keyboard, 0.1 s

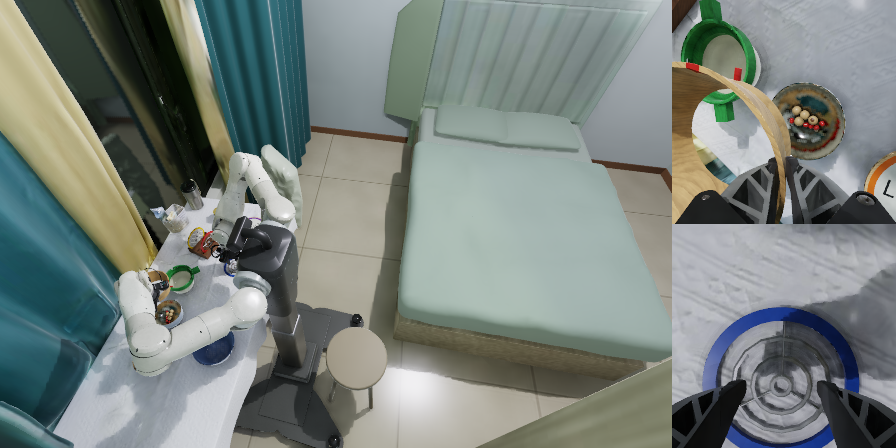R -506 1501 962, -2 100 -8, -96 0 27, 53. L -731 1303 666, -15 95 27, 45 31 -84, 3. Camera 1519, 0 78 63, 100 0 0

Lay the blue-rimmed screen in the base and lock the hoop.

R> f1 L> x3
